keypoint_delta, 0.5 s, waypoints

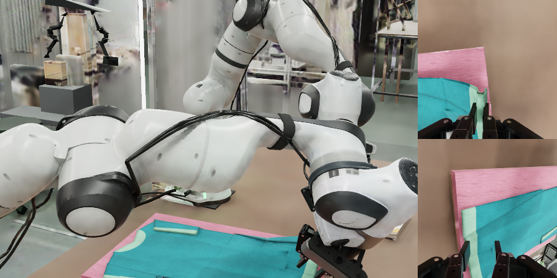R 203 599 1045, -36 77 53, -80 -55 24, 38. L 272 596 1229, -7 99 -15, 88 -1 -47, 12. Camera 776, 0 30 95, 100 0 0

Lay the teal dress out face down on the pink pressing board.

R506474489503502499496497501 L517537495490501505511500494
